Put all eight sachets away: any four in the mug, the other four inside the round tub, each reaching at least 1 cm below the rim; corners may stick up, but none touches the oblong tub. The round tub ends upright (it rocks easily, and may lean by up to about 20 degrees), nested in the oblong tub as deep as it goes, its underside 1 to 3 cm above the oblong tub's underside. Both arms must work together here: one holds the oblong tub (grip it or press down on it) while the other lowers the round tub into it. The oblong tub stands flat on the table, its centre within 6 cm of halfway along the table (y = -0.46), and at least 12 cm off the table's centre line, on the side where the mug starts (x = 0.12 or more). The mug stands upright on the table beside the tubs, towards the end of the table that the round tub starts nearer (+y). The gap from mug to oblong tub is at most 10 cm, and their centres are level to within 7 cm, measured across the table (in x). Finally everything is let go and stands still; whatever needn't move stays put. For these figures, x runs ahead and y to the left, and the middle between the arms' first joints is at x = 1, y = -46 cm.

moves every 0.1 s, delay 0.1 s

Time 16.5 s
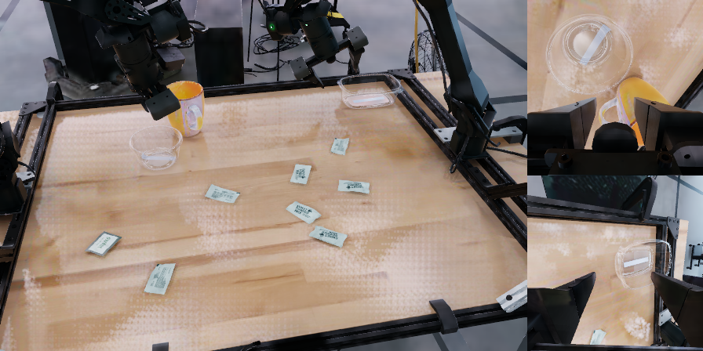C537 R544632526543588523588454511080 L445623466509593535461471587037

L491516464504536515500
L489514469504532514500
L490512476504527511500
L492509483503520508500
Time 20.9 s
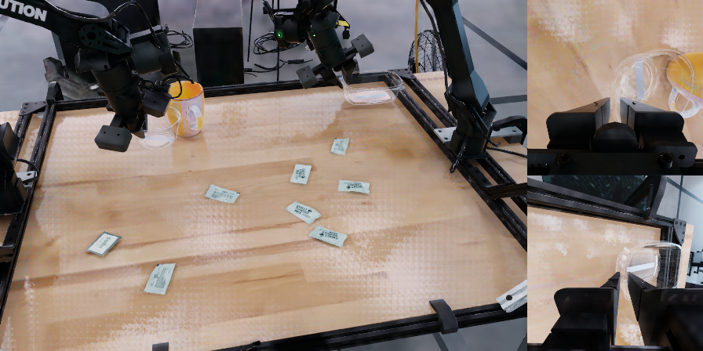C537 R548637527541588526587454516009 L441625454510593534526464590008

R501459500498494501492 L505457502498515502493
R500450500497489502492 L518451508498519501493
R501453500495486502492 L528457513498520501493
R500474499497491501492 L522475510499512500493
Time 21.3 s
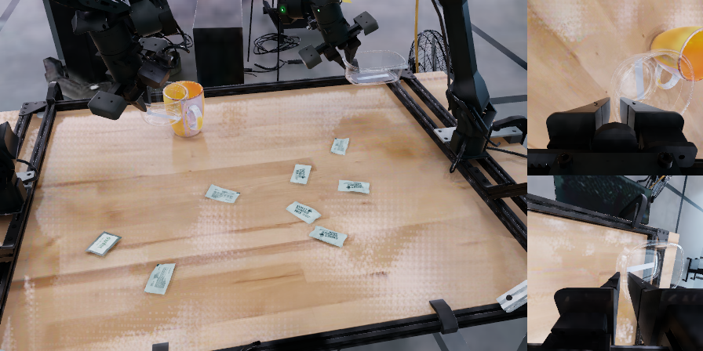C537 R548620527536589527585457530009 L448608458516595528546467582008

R501491500499497501492 L507492503500504500493
L500501499
hold
hold
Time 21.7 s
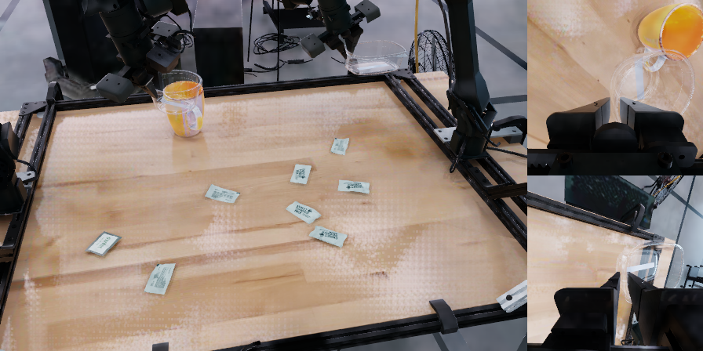C537 R548618527535590527584458533009 L450606458517595527550468581008

hold
R496500495500496499492 L501499501
R492501491500493500492 L502500503500501500493
R490500488501491500492 L502500503500502500493
R490501489501491500492 L503501502500502500493
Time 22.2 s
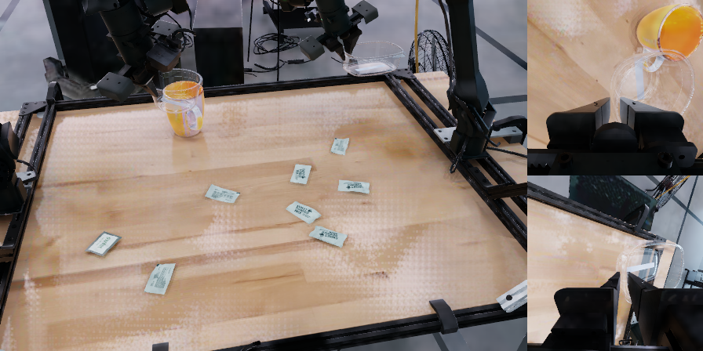C537 R546618524533590529582458539009 L450606459517595527550468580008

R493500493501494500492 L502500502
R493500492500494500492 L503500502500502500493
R492501490500492500492 L503500503
R490501488500490500492 L503500503501502500493
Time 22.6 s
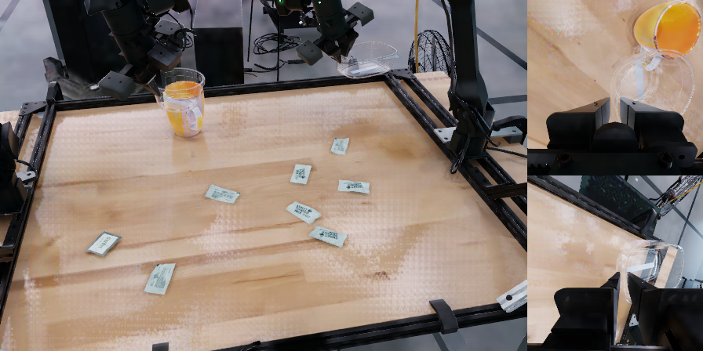C537 R543618520530590532577457547009 L451606460518595527552468579008

R490501489501490500492 L503500504501502500493
R494500493501494500492 L502500502
R494501493500494500492 L502501502500502500493
R493501491500492500492 L504500502
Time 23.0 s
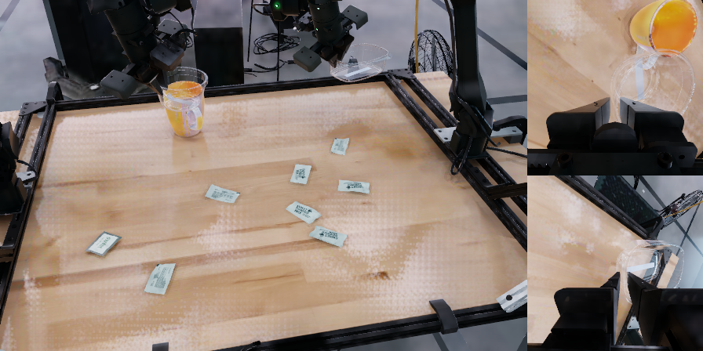C537 R540618517527590536572457554009 L452606461518594527554467578008

R490501488501490500492 L504500504500502500493
R491501489501490500492 L504500503
R491501490500490500492 L504500503500503500493
R491501489500490500492 L504501504
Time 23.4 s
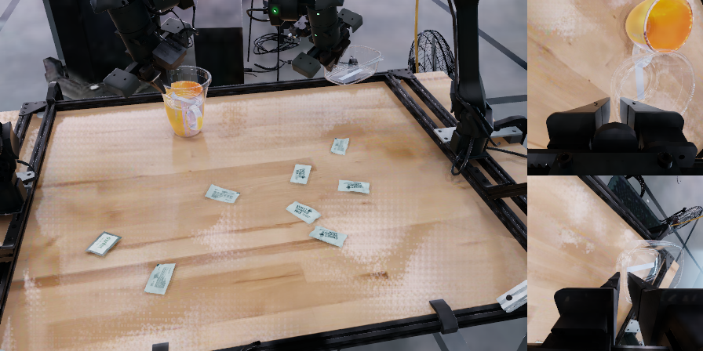C537 R536619513521589540564457564009 L453606462519594527556467576008

R491502488501489500492 L505500505500502500493
R493502490501491500492 L505500503501502500493
R492501491501491500492 L505500503501503500493
R492501490500490500492 L505500504
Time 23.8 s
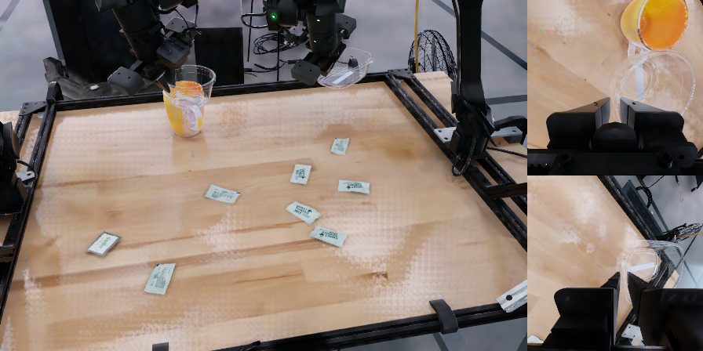C537 R533620508516589543555456571009 L455606464520594526558467574008

R491502488500488500492 L505501505500503500493
R493502492500492500492 L504501504
R492502491501491500492 L504500504500502499493
R492502489501489501492 L505500504500502499493
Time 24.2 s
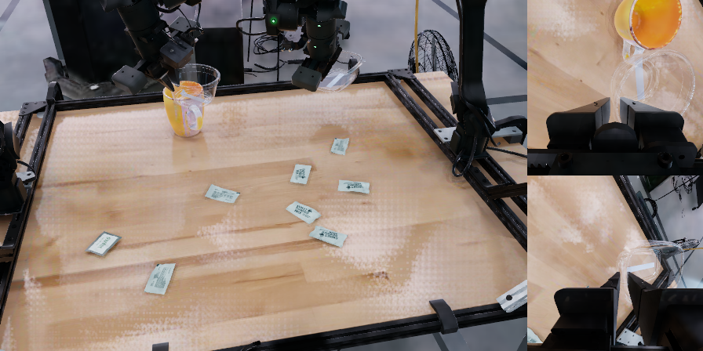C537 R531621505510589544545456578009 L457607465521594526561466572008

R491502488501488501492 L506501505501503500493
R494501493500492500492 L504500503
R494502492500492500492 L504501503500502500493
R492502491501489500492 L506501505500503500493
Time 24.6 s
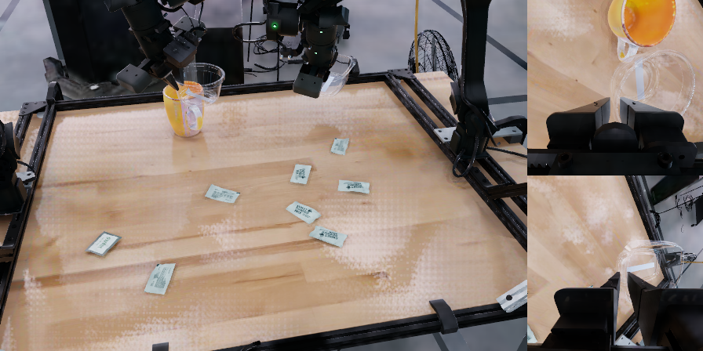C537 R528621501504589546535456583009 L459607467522594526562466570008

R491502489501487500492 L507501505500503500493
R491503489500487501492 L508500506501503499493
R491504489500486501492 L508502506500503500493
R493503490501488500492 L506502506500503500493
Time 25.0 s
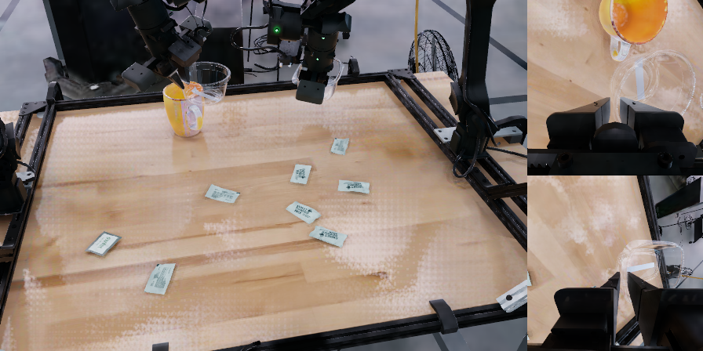C537 R524623496494589546519456588009 L462607469524594525565465567008

R492503490501487500492 L507502506500503500493
R491503490501485501492 L508502507500503500493
R493504492500488500492 L507501506
R492504492500487500492 L507502506501503499493
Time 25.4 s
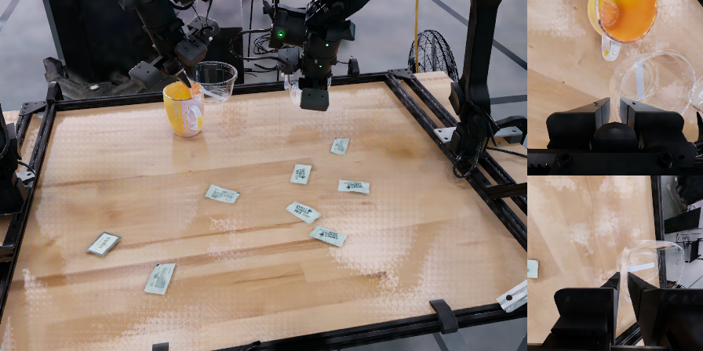C537 R521624493486588545501455589009 L464608472525594524568465565008

R491504490500485501492 L509503507501504499493
R493503493501488501492 L507503505500503500493
R493503492501487500492 L507503505500503500493
R491505492501485501492 L509503507500504500493
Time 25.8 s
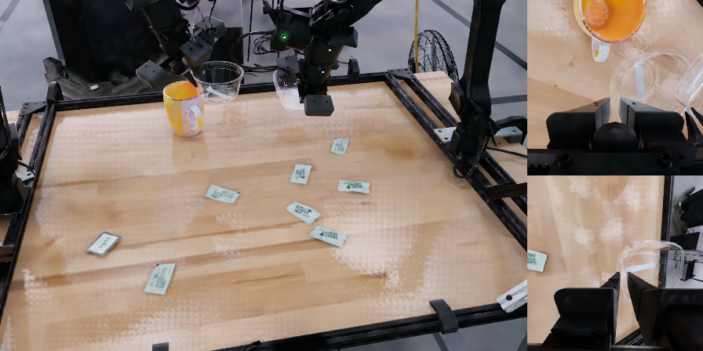C537 R519626490478588542488455588009 L467609474527593524570464562008

R490506491500481501492 L511504509500504500493
R490506492500481500492 L511504509501504500493
R494503495500489500492 L506503506
R494504496501489501492 L507504506500503500493
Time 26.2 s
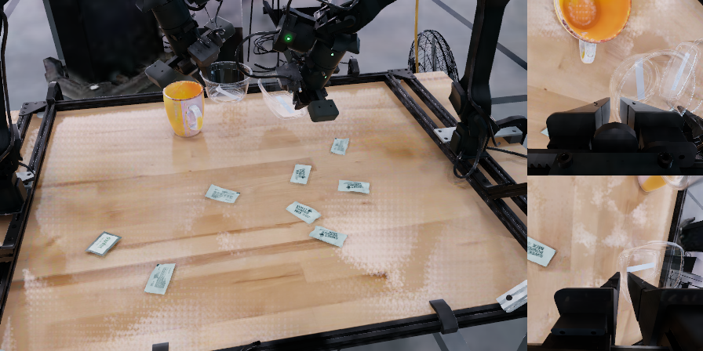C537 R515628487469588536468454583009 L471611477528593523573464558008

R492505495501486501492 L509504508500504500493
R494504496501488500492 L507504506
R494504497500489500492 L507504505500503499493
R494504498500488501492 L508505506501503499493
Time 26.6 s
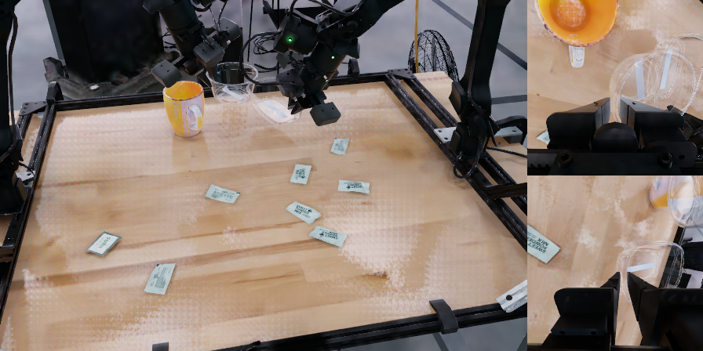C537 R513630485463588532455454577009 L473612479529593522575464555008

R494505497500488501492 L508505506
R494504498501489500492 L507504505500502500493
R495504499500490500492 L506504506500502500493
R495504498500489500492 L507504506500502500493
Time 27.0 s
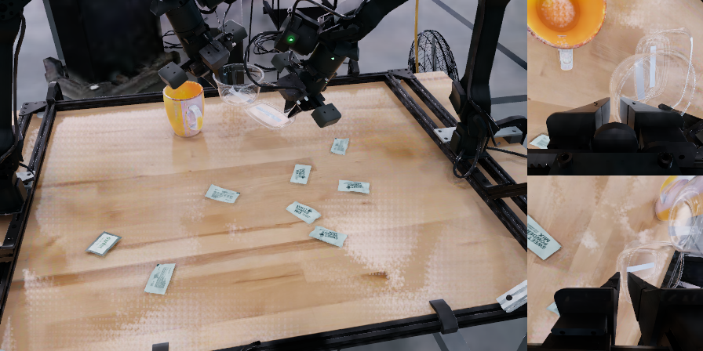C537 R511632485458587525443453568009 L477614482530593521577463553008

R496503498500491501492 L506504504
R496502499500492501492 L505503504500502500493
R497503500500493500492 L504503504
R496503500500493500492 L504504504501502500493
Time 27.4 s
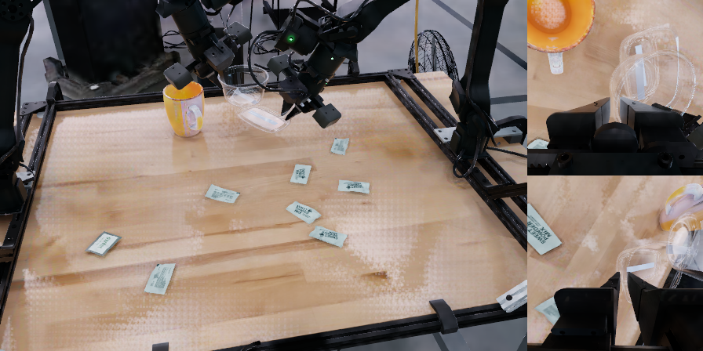C537 R509633485455587520437453562009 L479616483531593520578463551008

R497503499501494500492 L504503503
R497502499500494500492 L503504504500502500493
R498503500500495500492 L503503503
R499502500500496500492 L503501502
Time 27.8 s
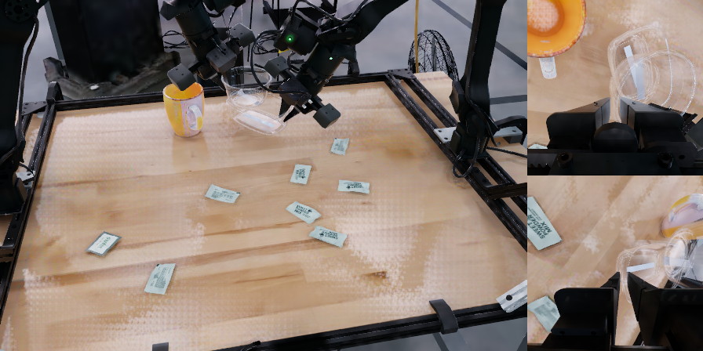C537 R508634485454587516431453555009 L480617485531593520579463549008

R499501500500497500492 L502501502
R498502500500497500492 L503501502500501499493
R498502500500495500492 L503503503
R498502501500495500492 L503503502500502500493
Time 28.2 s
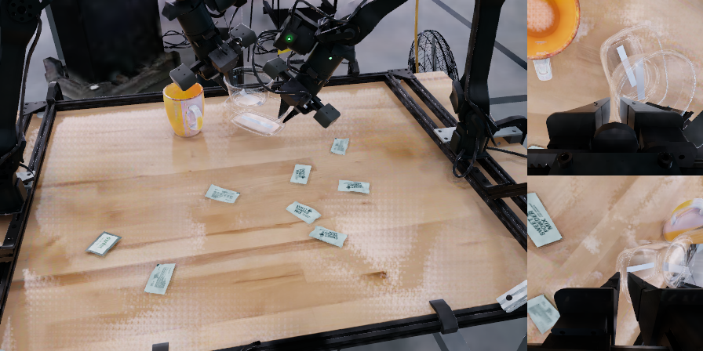C537 R508635484453587513428453552009 L481617486532593520579462548008

R498502501500495500492 L503503503
R498502500500496501492 L503503503
R498502500501495501492 L503502503501501500493
R499502501500495500492 L503503503
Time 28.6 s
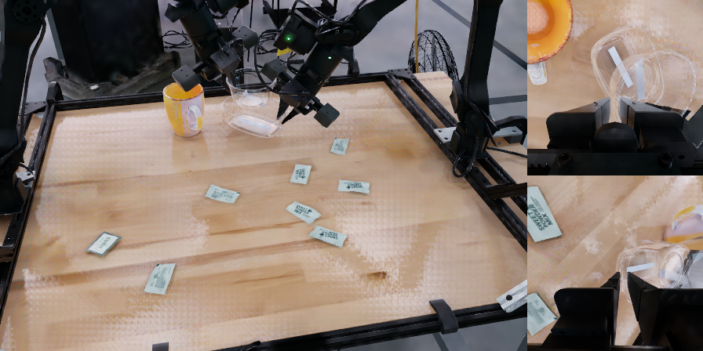C537 R507636485451587510426453547009 L482619487532593519580462547008

R499502500500496500492 L503501502
L501502500
hold
hold
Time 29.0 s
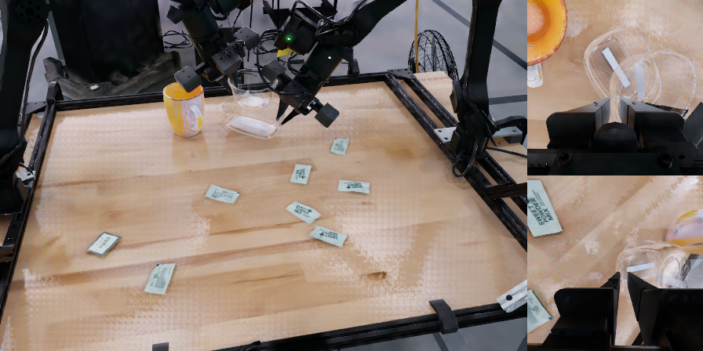C537 R507636485451587509424453544009 L483619487533593520580462547008

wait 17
R501504500 L500506499
R502509501500501499492 L500512499
R502508501 L499510499
R501506500 L499509501
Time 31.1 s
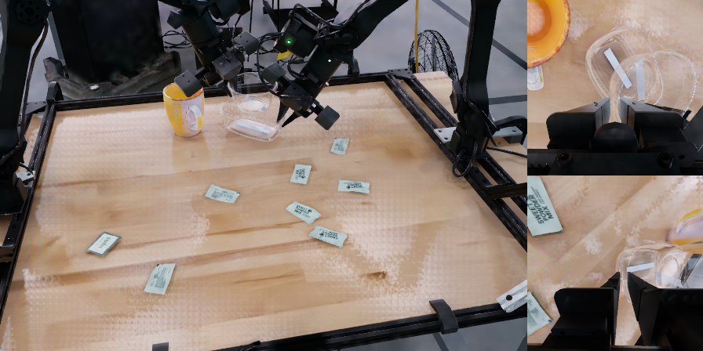C537 R507638485452587509424453545009 L483622487532593519580462546008

R500505500 L500512501
R500504500 L500509500
R500502500 L500509501
L500511500
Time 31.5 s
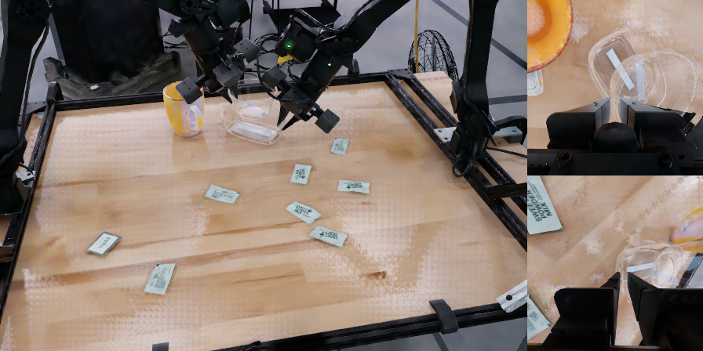C537 R508640485452587509424453545009 L483626487532593520580462546008

L500512501
L500511500
L501508500
L500507500
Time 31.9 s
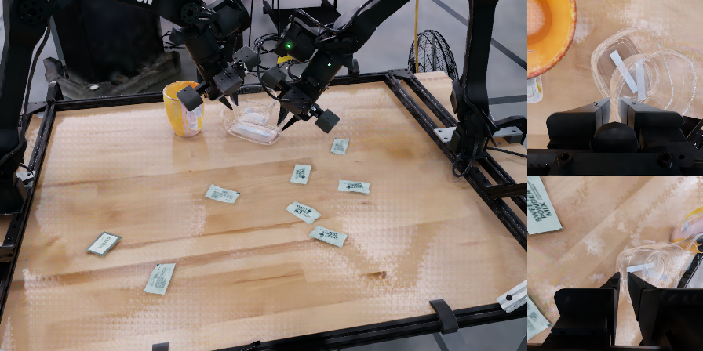C537 R507640485452587509424453545009 L483630487533593520580462546008

L500504500500501500517
L500502500500501500517
L499501500500500500513
hold
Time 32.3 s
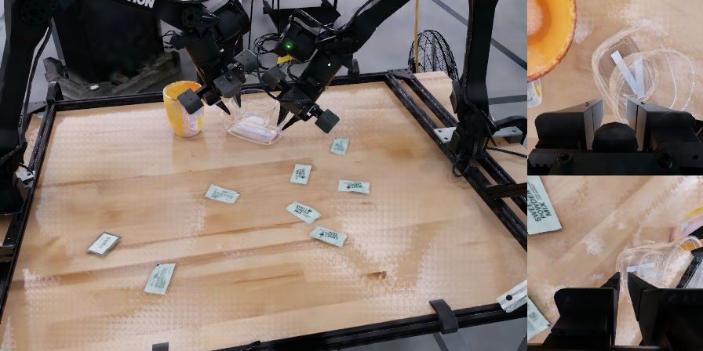C537 R507640485452587509424453545009 L483632487533593519580462546023

R501500500500500500514
R500500501500500500513
R500501500500499500511
hold
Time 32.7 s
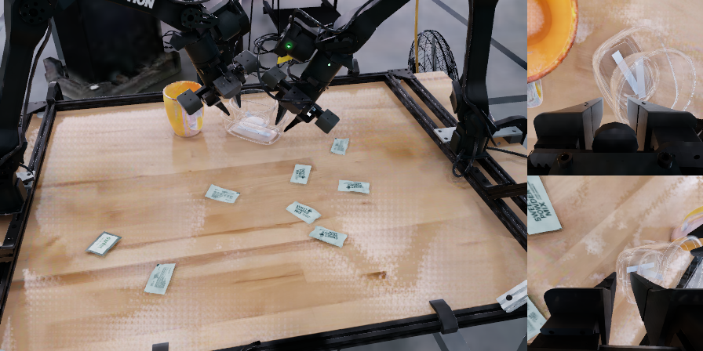C537 R507640485452587509424453545019 L483632487533593519580462546023

R503496499 L498496500
R506492498 L497490498
R509484498 L494483497
R512480498 L492479496
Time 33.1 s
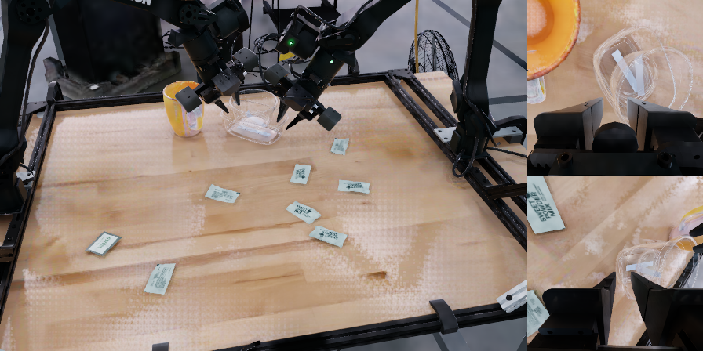C537 R509637485451587509424453545020 L482628486533593519580462546023

R515473492499497497532 L491471494498497500500
R518468486498495495532 L491465495497493499500
R528466478497491491521 L480462489495488498500
R536466474497488489505 L470463482494484497500
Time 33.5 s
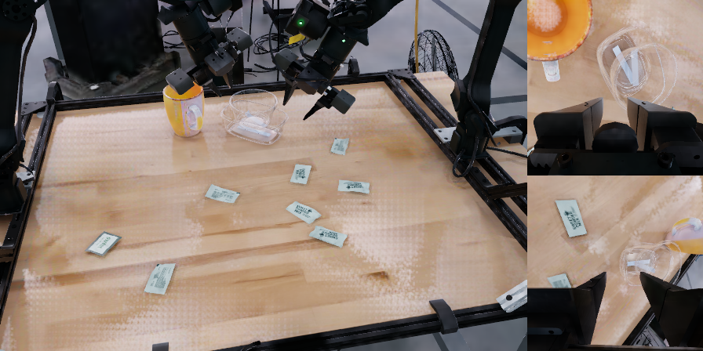C537 R517625480457590504419459541051 L477615483532593519576463554023

R524479483499492493500 L479479487496489499500
R508492494500497498500 L493493496498496500500
hold
hold
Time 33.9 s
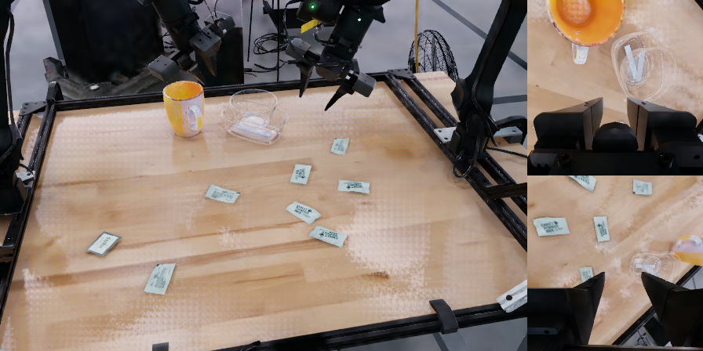C537 R523619475463593500413465535052 L472609480531593518569464563023

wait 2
R497504496499499499500
R491517484496496493500
R486534469493493486500
R485546459492492482500
